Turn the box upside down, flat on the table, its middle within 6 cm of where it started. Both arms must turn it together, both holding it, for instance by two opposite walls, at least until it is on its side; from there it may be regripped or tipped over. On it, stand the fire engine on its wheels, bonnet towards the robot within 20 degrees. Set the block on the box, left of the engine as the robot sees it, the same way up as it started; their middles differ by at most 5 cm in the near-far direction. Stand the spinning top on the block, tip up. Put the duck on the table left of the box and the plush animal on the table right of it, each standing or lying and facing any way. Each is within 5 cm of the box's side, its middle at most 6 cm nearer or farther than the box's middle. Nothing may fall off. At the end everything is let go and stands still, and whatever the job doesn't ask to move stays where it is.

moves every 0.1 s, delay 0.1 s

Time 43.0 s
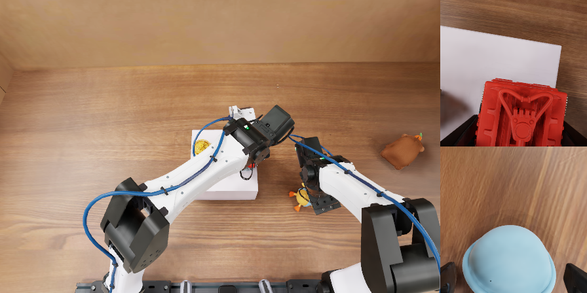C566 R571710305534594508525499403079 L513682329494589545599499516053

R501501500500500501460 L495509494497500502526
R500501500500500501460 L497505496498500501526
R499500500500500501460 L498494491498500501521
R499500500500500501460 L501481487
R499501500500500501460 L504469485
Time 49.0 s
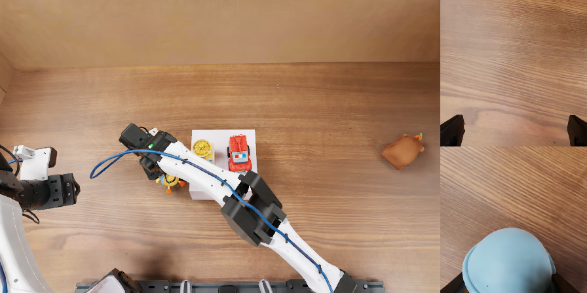C566 R455706327486595527587499549046 L404668294496595532599499516077

R492494505502498502490
R492492504502499503490
R492492504502500503490
R493492504502500503490
R493492504502500503490
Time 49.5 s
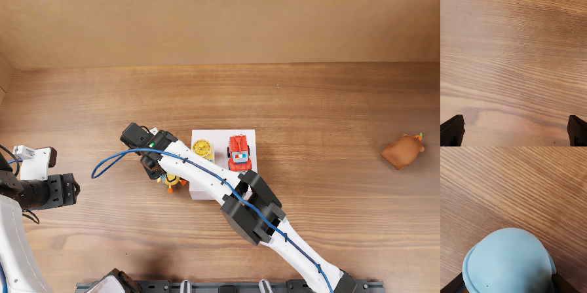C566 R455706328486595527586498550046 L404668294496595532599499516077

R494493503
R495495502
R497498501
R498499500
hold
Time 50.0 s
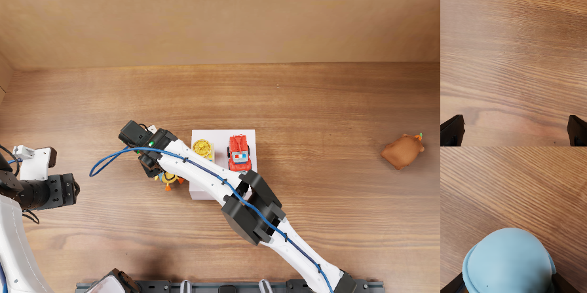C566 R453704329484594529586500550046 L404668294495595532599499517077

R500502499
hold
hold
R500502498
R500502499
R500502499
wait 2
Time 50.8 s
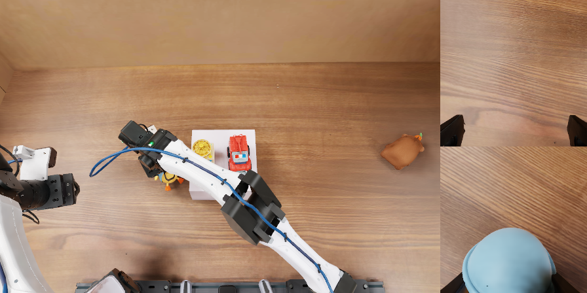C566 R453705329484594529586500550046 L404668294495595532599499517077

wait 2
R500506500
R500513500
R501519499
R506526495498500497490
R507524495497500496490
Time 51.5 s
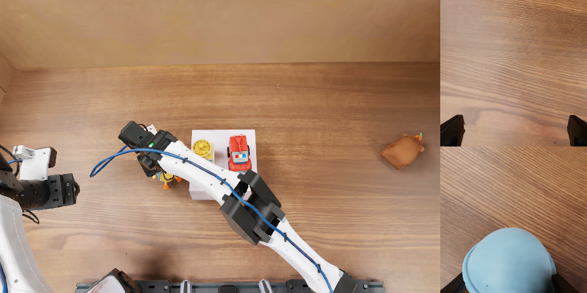C566 R452707330481593531586501550046 L404668294495595532599499517077

R507521495498500497490
R506516496498500498490
R506512496498500497490
R506509495498500497490
R506509495498500497490
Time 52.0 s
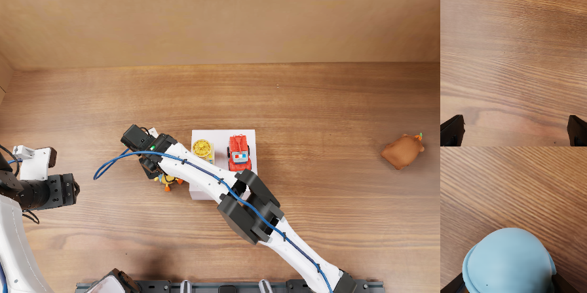C566 R452710330482594530586501550046 L404668294495595532599499517077

R506509495498500497490
R506509496498500497490
R506509496498500497523
R506509496498500498523
R505497496498500498519
R502479499
R497463502
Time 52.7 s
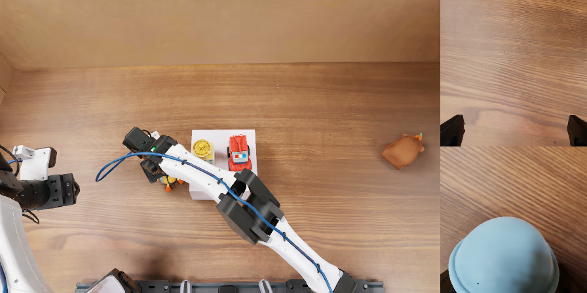C566 R455712327487596526586498551067 L404668294495595532599499517077

R490452506504500505500
R483437507507504512500
R482427505509508516500
R487411504509512519500
R488414504509510517500
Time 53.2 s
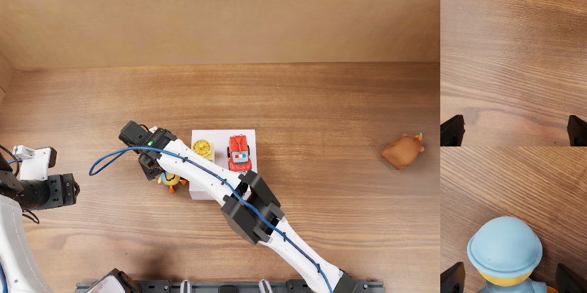C566 R455701327485595527589501546067 L404668294495595532599499517077

R489429504508506514500
R492427504508508515500
R506422503507510514528
R504424504507509514528
R512411507509510516513
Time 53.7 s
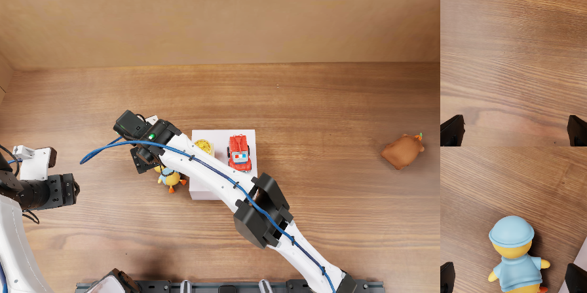C566 R455684327479592532592508538094 L404668294495595532599499517077

R522421508507511514500
R533428510506512513500
R542441512504512510500
R544451512504512509500
R541458510503510508500
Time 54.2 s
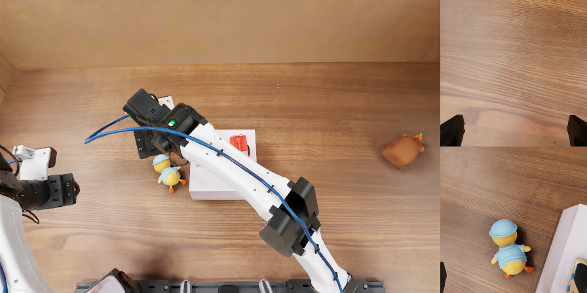C566 R467666330475589538595515527094 L404668294495595532599499517077

R541461508503510508500
R542462508503510508500
R542463508504510508500
R542466508504510507500
R543470508503510506500
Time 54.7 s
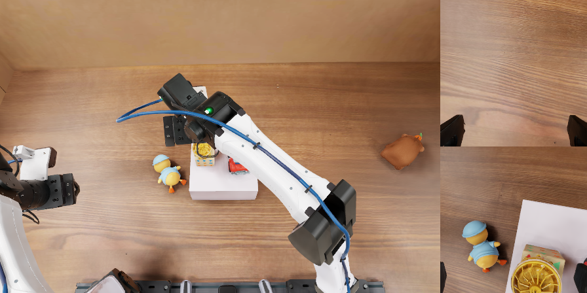C566 R484661332479589540597517515094 L404668294495595532599499517077

R543473507503509505500
R544476507503509505500
R544477505502509504500
R543477506503509504500
R544479505502509503500
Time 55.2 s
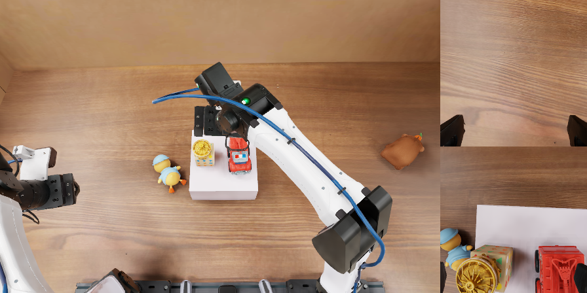C566 R502660335484590540598517501094 L404668294495595532599499517077

R545482503501509502500
R544483503501508502500
R544485503502508502500
R544486502502507501500
R544486502501507501500
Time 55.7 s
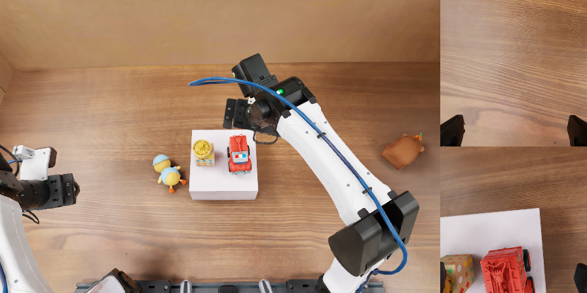C566 R520661337490593537598516487094 L404668294495595532599499517077

R544487502501507500500
R544488502501507500500
R543489501501507500500
R543490501501507500500
R543490500501507500500
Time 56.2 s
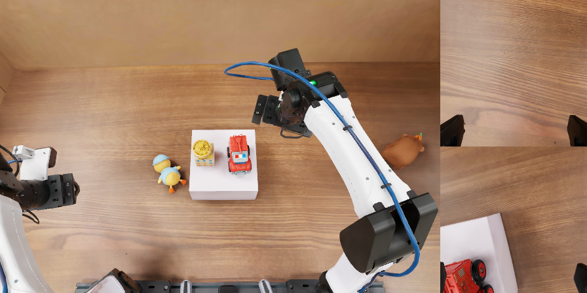C566 R539664339497595531596512474094 L404668294495595532599499517077

R542491500500507500500
R542492500500507500500
R542494501500507500500
R541496501500507499500
R541500501499507499500
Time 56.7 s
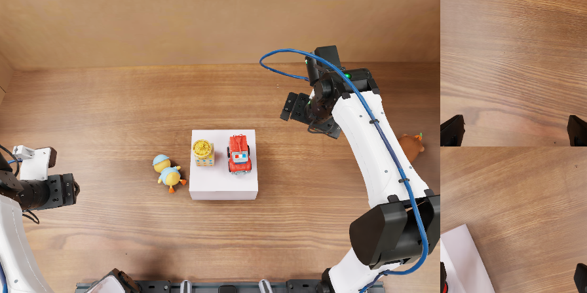C566 R557666339502596526592509461094 L404668294495595532599499517077

R541503501498506499500
R542506501497507499500
R542508502497507500500
R541506503498507500500
R541504503498506500500
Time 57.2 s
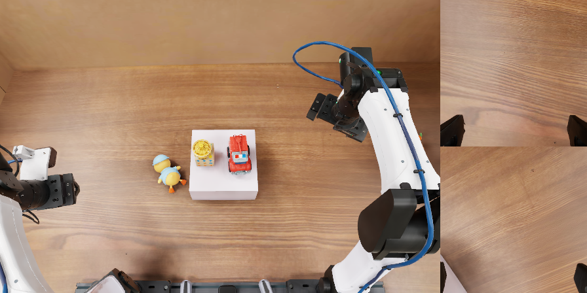C566 R574671338506598518586504449094 L404668294495595532599499517077

R541503504499506499500
R542501506501507499500
R542498507502507499500
R542498507503507499500
R543499507503507499500
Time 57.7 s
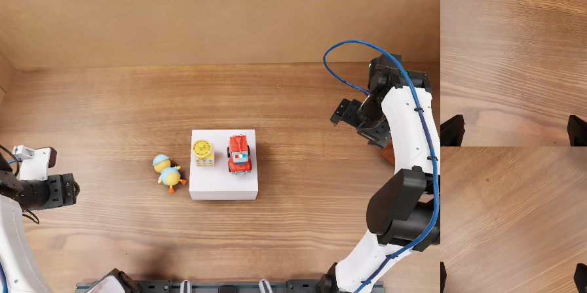C566 R591678337507599510580501440094 L404668294495595532599499517077

R542500506503507499500
R544500507503507498500
R544500507504507498500
R544500507504507498500
R545500506505507497500
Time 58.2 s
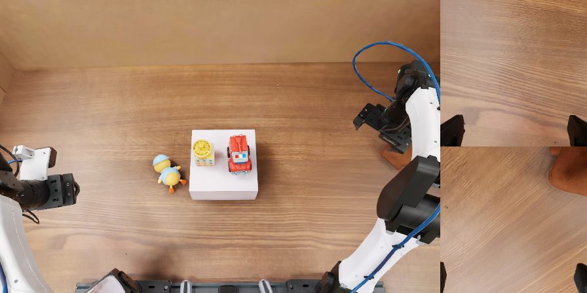C566 R607684335507600505572499430094 L404668294495595532599499517077

R545500506506507497500
R532495506505504497500
R530495506505504496500
R528494507506503496500
R530495506506504496500
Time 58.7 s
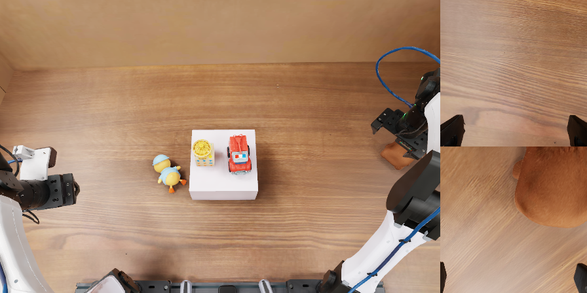C566 R619688334508600505566499425094 L404668294495595532599499517077

R526493505505503496500
R523492506505503496500
R521491507506502495500
R521491507506502495500
R520491504505502496500
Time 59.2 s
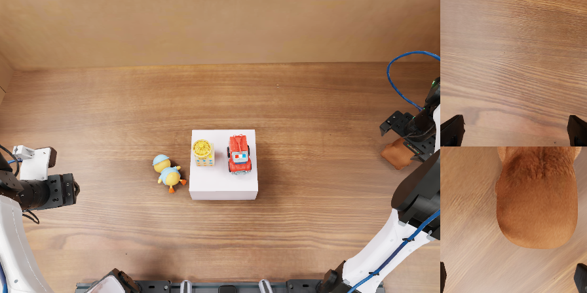C566 R625690333509599507563499422094 L404668294495595532599499517077

R518492503504502496500
R518493504504502496500
R517493504504502496500
R516493504503501496500
R514492505503501496500
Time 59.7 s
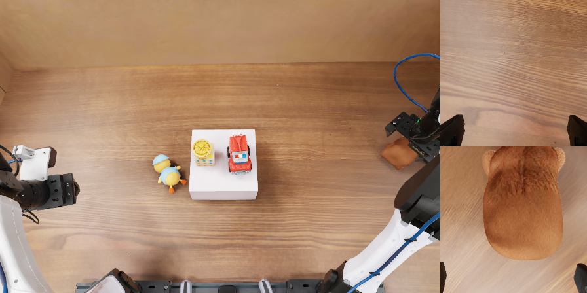C566 R628691332510599507561499421094 L404668294495595532599499517077

R512491505504500496500
R512489506504500496500
R512488506504500496500
R511488505504501496500
R510488505504501496500
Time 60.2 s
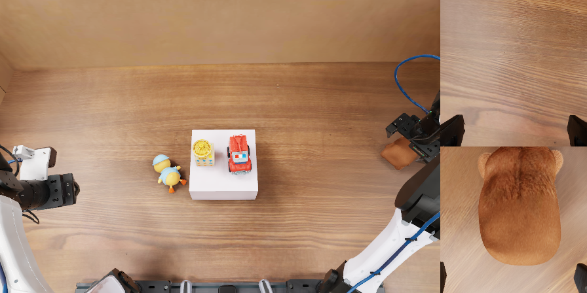C566 R629692332510599507561499421094 L404668294495595532599499517077

R509489505503501496500
R507490504502500497500
R504492503
R502496500
hold
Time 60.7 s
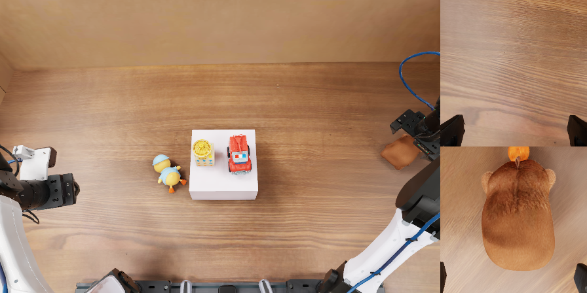C566 R631690334513599509560500420094 L404668294495595532599499517077

hold
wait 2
R507506500
R514513501
R514524503
R509536504
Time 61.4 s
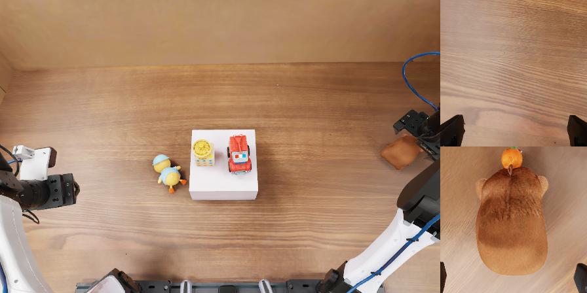C566 R635690334515598511560500420094 L404668294495595532599499517077

R502543503498498502500
R498547499497498503500
R496546495496499504500
R495543493495499505500
R494532493496500504500
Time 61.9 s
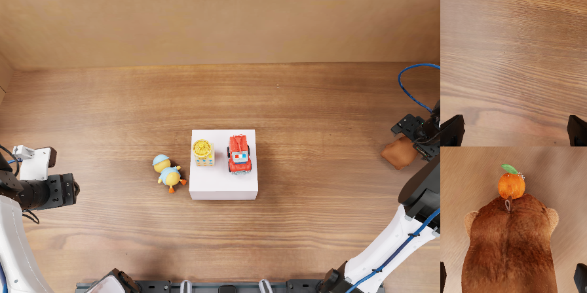C566 R638701337516598513561500421094 L404668294495595532599499517077

R494524494496500504500
R493519494497500504500
R493517494497500504500
R493516494497500503500
R493516494497500503500
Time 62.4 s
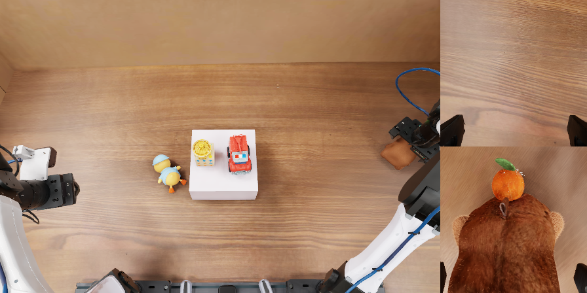C566 R638704337516598512561500421094 L404668294495595532599499517077

R494515495497500503460
R496511497498500502460
R497505499500500501460
R497504499500500501460
R497503499500500501460
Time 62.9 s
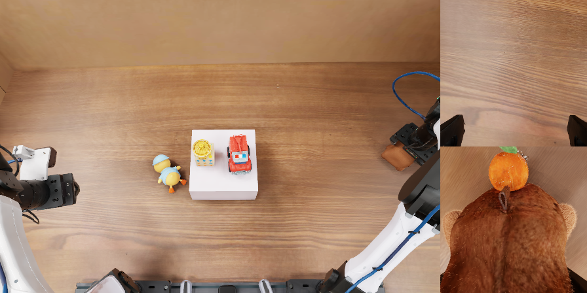C566 R638707336514598510561499421066 L404668294495595532599499517077

R498502499499500501460
R497487498
R496473498
R496457499
R499444504503499498490
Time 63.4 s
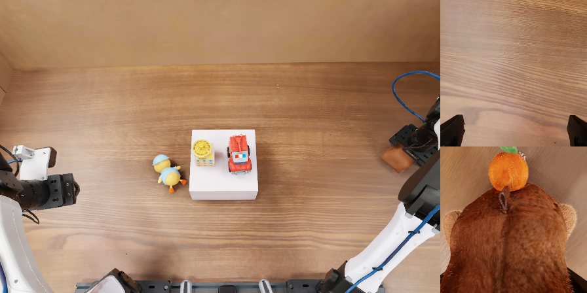C566 R635706332510599504561497421066 L404668294495595532599499517077

R504447511507500496490
R508454516510500494490
R507463513509500494490
R505466512508500495490
R505466512508499495490
